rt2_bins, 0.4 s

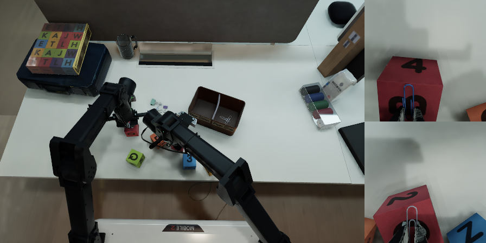R 362 25 59, 22 -18 -96, -55 -83 3, 8. L 421 223 58, -1 1 -100, 17 -99 -1, 8. Camera 55 -1 895, 42 2 -91, 3 -100 0

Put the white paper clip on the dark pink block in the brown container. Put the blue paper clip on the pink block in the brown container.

0 141 104 149 131 128 172 255 128 128 128 128 128 128 255
